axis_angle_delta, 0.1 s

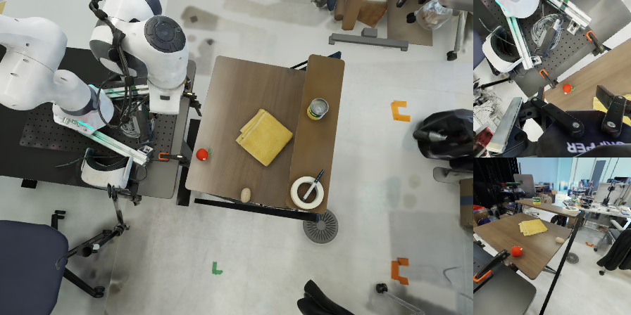R 349 -23 372, -24 -1 -97, 57 81 -14, 88. Camera 601 -310 1119, -4 22 -98, 99 16 0

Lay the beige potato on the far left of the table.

position: 2.8 -2.2 -2.2; rotation: -0.22 -0.13 -0.97 6.8
